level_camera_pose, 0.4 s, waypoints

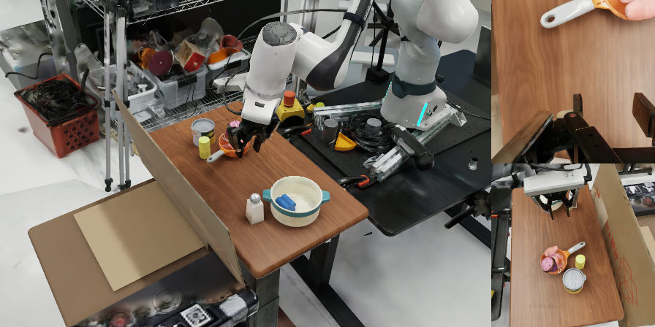R 11 750 910, -18 98 12, 83 8 55, 49. Camera 854, 0 66 75, 100 -1 0
R503688477482598512583508555049

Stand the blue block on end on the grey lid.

R532689446461588527580518557049
